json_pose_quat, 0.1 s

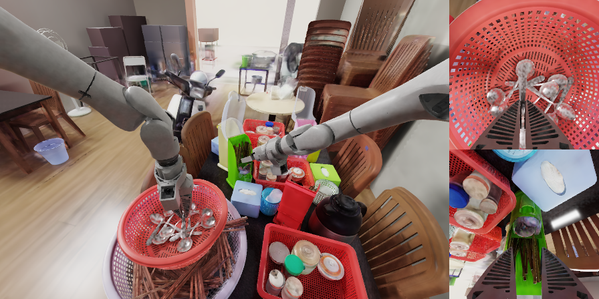R 723 -84 215, 61 40 -69, -55 84 0, 53. L 426 166 203, 1 -5 -100, -14 99 -5, 7. Base. Camera 53 25 746, 81 1 -58, 1 -100 1
{"right": {"position": [0.723, -0.084, 0.215], "rotation": [0.379, -0.263, 0.880, 0.113], "gripper": 0.053}, "left": {"position": [0.426, 0.166, 0.203], "rotation": [0.004, -0.070, 0.997, -0.024], "gripper": 0.007}, "base": [0.000, 0.000, 0.000]}

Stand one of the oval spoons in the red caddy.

{"right": {"position": [0.719, -0.086, 0.223], "rotation": [0.379, -0.264, 0.880, 0.113], "gripper": 0.055}, "left": {"position": [0.427, 0.166, 0.212], "gripper": 0.000}}
